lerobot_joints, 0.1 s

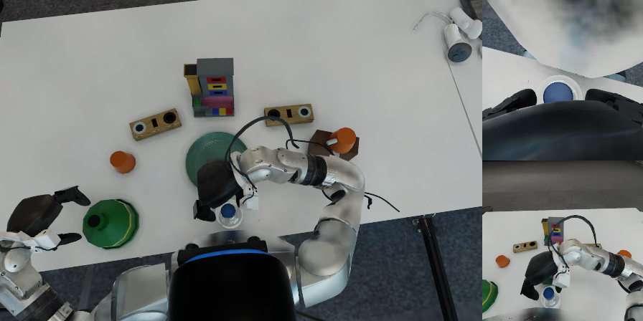R joints -50 -38 52 -30 3 -9 50, 127 11 138, -48 -15 -86, -30 95 0, 51, tips -26 51 123, -26 116 124, -53 48 55. L joints 34 49 52 -6 3 -25 -58, 142 328 122, -11 -50 -86, 98 -21 0, 59, tips 29 47 122, 32 121 119, 58 47 55. Camera 61 -17 725, 29 -3 -96, -10 -100 0
{"right_j1.pos": -50.4, "right_j2.pos": -38.4, "right_j3.pos": 51.9, "right_j4.pos": -29.9, "right_j5.pos": 2.7, "right_j6.pos": -9.1, "right_j7.pos": 50.1, "right_grip.pos": 53, "right_thumb_x.pos": -26.1, "right_thumb_y.pos": 51.0, "right_thumb_z.pos": 122.7, "right_index_x.pos": -26.0, "right_index_y.pos": 115.5, "right_index_z.pos": 123.6, "right_middle_x.pos": -53.5, "right_middle_y.pos": 47.8, "right_middle_z.pos": 54.8, "left_j1.pos": 34.0, "left_j2.pos": 49.4, "left_j3.pos": 52.5, "left_j4.pos": -5.7, "left_j5.pos": 2.7, "left_j6.pos": -25.5, "left_j7.pos": -57.9, "left_grip.pos": 61, "left_thumb_x.pos": 29.3, "left_thumb_y.pos": 46.7, "left_thumb_z.pos": 122.3, "left_index_x.pos": 32.3, "left_index_y.pos": 121.2, "left_index_z.pos": 119.4, "left_middle_x.pos": 58.0, "left_middle_y.pos": 46.9, "left_middle_z.pos": 55.3}

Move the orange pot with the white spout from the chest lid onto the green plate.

{"right_j1.pos": -53.5, "right_j2.pos": -37.7, "right_j3.pos": 50.3, "right_j4.pos": -27.7, "right_j5.pos": 5.8, "right_j6.pos": -8.9, "right_j7.pos": 51.7, "right_grip.pos": 60, "right_thumb_x.pos": -26.1, "right_thumb_y.pos": 51.0, "right_thumb_z.pos": 122.7, "right_index_x.pos": -25.9, "right_index_y.pos": 115.0, "right_index_z.pos": 123.5, "right_middle_x.pos": -53.5, "right_middle_y.pos": 47.8, "right_middle_z.pos": 54.8, "left_j1.pos": 34.0, "left_j2.pos": 49.4, "left_j3.pos": 52.5, "left_j4.pos": -5.7, "left_j5.pos": 2.7, "left_j6.pos": -25.5, "left_j7.pos": -57.9, "left_grip.pos": 67, "left_thumb_x.pos": 29.1, "left_thumb_y.pos": 47.5, "left_thumb_z.pos": 122.3, "left_index_x.pos": 32.1, "left_index_y.pos": 120.5, "left_index_z.pos": 119.4, "left_middle_x.pos": 58.0, "left_middle_y.pos": 46.9, "left_middle_z.pos": 55.3}
